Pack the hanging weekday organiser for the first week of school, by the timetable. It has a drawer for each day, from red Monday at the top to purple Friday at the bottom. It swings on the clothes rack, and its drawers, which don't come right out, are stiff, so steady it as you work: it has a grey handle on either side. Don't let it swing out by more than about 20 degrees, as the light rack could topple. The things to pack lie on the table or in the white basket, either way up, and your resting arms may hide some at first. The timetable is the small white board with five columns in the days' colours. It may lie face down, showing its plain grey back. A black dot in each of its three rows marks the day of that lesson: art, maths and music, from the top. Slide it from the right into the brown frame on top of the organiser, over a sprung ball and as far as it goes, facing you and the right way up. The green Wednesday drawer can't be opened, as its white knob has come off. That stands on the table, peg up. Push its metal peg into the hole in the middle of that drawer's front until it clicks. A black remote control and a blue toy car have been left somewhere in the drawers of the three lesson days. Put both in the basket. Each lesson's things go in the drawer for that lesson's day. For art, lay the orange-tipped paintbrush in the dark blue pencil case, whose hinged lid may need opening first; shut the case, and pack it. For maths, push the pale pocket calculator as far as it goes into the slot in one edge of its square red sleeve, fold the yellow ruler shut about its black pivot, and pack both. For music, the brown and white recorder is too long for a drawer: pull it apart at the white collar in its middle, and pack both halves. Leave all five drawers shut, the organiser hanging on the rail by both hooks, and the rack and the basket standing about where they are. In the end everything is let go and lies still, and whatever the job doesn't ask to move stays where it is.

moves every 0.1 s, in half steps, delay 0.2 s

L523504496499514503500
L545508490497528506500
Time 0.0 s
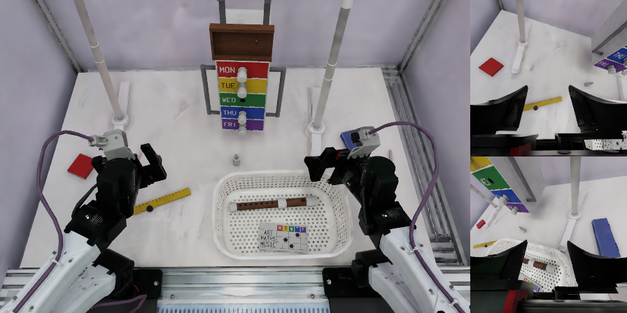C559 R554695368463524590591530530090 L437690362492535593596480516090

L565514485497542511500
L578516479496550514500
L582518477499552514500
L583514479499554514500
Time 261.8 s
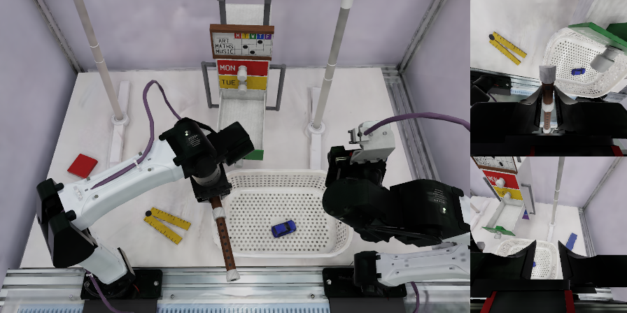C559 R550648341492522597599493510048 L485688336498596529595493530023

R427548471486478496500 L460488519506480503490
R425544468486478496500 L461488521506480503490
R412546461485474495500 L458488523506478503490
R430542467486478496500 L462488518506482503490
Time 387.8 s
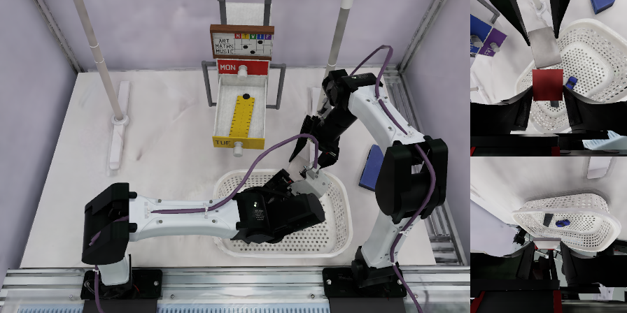C559 R540698362456589487585537462056 L526696340531560573572536440063

R493510500 L504498502
R491510501 L502498503
R490508503 L501498502
R493508504
R496508505
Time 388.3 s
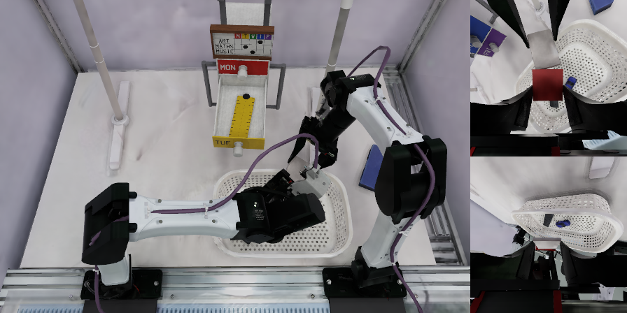C559 R539698362455588486585537463056 L526696340532560573572535440063

R498508504
R498508504
R498508504
R498508504
R498508504
R498508504
R498508504
R498506504
R500506504
R500504504 L502496503
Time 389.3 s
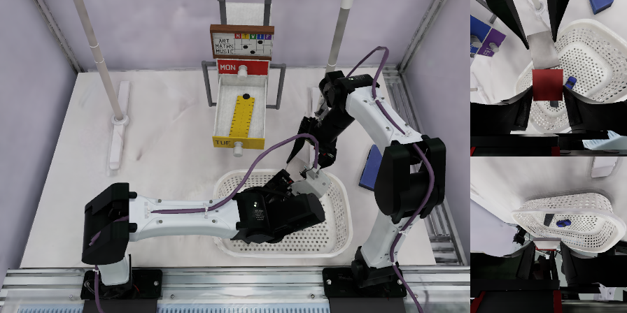C559 R538698361455588486585537462056 L526696340531561573572535440063

R502502503 L504496502
R502502503 L504496502
R502502503 L503496501
R502502503 L503496501
R502502503 L503496501
R502502503 L503496501
R502502503 L504496502
R502502503 L504496502
R502502503 L503496501
R499494505508500493490 L503496501
R494488506512502488490 L503496501
R494486506513502490490 L504496502
R494478506517504490490 L505492501
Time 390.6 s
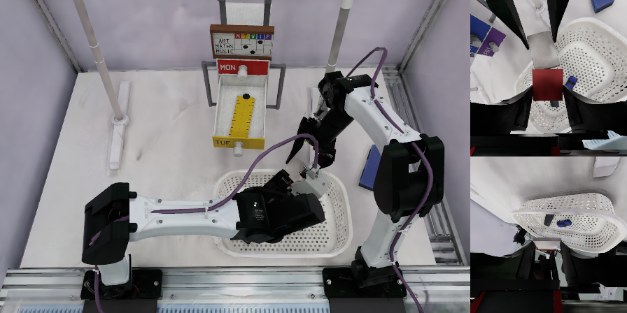C559 R538699362455588485585537462056 L526697340531561573571536440063

R494472506520506491490 L508490502
R493468504520506491490 L510490501
R495464503523506491490 L509490499
R495464499521508492490 L509490499
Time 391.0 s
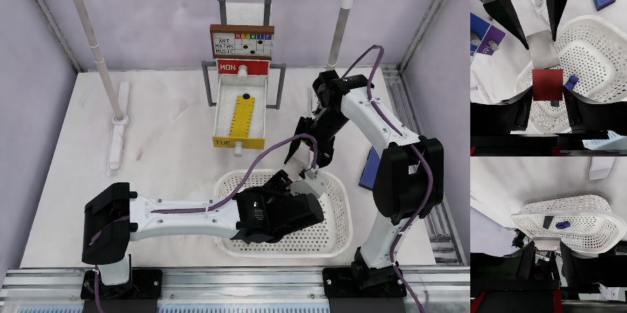C559 R537699362461591489587533463056 L525697340530561573572536440063

R495464499519508493490 L508492498
R494470497515508498490 L506492499
R492476495508506502490 L505494497
R492480495506504506490 L505496497
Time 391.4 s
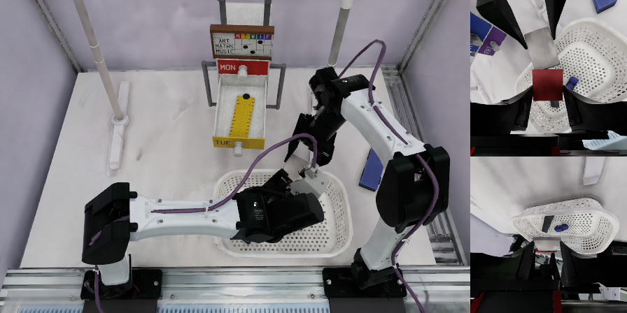C559 R537697363467594497589530464056 L525697340530560574572536441063

R490482494504504507490 L504496495
R490482494504504507490 L504496495
R490482494504504507490 L504496495
R490486494501502506490 L504498495
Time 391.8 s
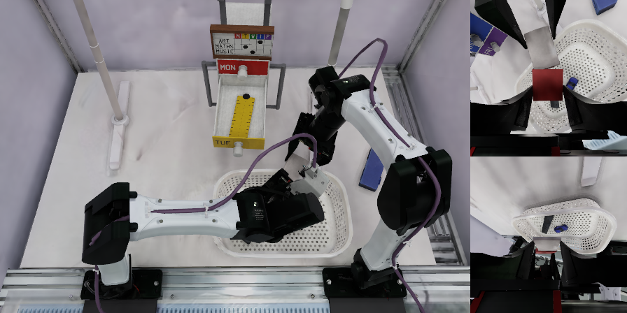C559 R538696363469595500589529464056 L526696340530560574573536441063

R488490495500500507490 L503502494
R488496495497500506490 L503504494
R488496495497498506490 L502506492
R488496495497498506490 L502506492
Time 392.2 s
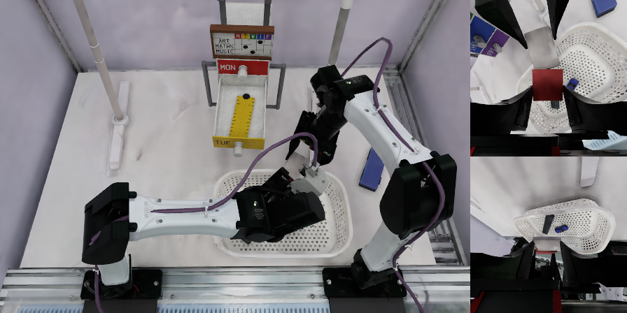C559 R538694363469595503588530463056 L526695341530559575573536442063

R490496494497498506490 L501506495
R490496494497498506490 L501504495
R490496494497498506490 L501504495
R490496494497498506490 L501504495
R491496496497498506490 L501504495
R491496496497498506490 L501504495
R491496496497498506490 L501504495
R491496496497498506490 L501504495
R491496496497498506490 L501504495
R491496496497498506490 L501504495
R494498490495508508490 L501506495
R498498485494516510490 L501506495
R498498485494518510490 L501504495
R504494484493522509490 L505500497
R507492484493526509490 L507498500
R505492485493522509490 L507498500
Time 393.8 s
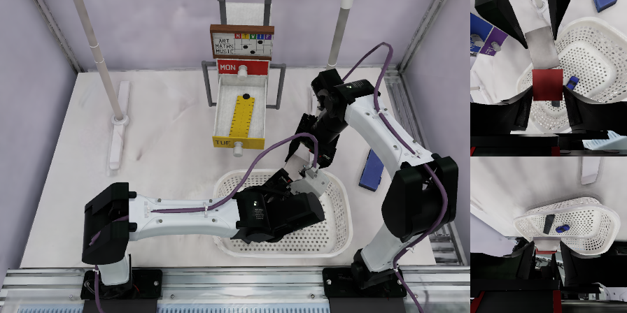C559 R538696362468595504586531460056 L525696340530561574572537441063

R504492484493522509490 L507498500
R504492484493520509490 L505498501
R503492485492518507490 L505498501
R502492487492514507490 L505498501
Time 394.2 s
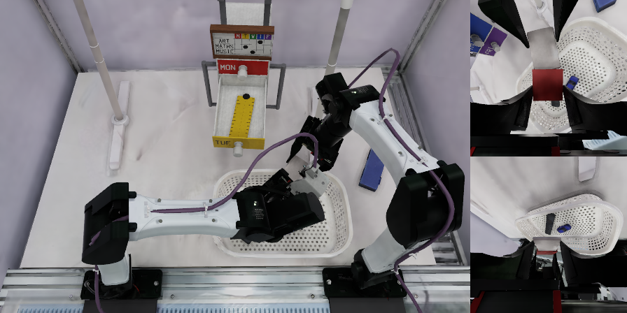C559 R538696361466594506583533454056 L525696340530561574572537441063

R500492488492510507490 L505498501
R501492490491508505490 L505498501
R501492490493508504490 L505498501
R501492490493508504490 L507498500
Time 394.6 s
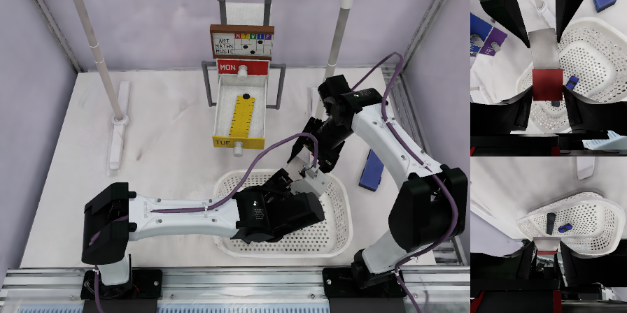C559 R539696360466594507581533451056 L525696340530561574572537441063

R501492490493508504490 L507498500
R501492490493508504490 L507498500
R501492490493508504490 L505498501
R501492490493508504490 L505498501
R501492490493508504490 L505498501
R501492490493508504490 L507498500
R501492490493508504490 L505498501
R495492487493508504490 L505498501
R489494486491510505490 L505498501
R491494484491510505490 L505498501
R487496482492510507490 L507498500
R483496480492512507490 L507498500
R483496480492510507490 L508498502
R487494482491508505490 L510496501501500495490
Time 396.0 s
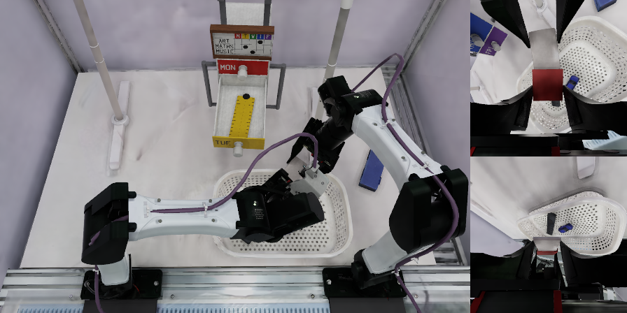C559 R538696360465593508580534450056 L525696340530561573571537440063

R488494484491506505490 L513496502502500492490
R490494483491506505490 L514496504502500492490
R490494483491506505490 L515496503502500492490
R491494484491506505490 L515496503502500492490
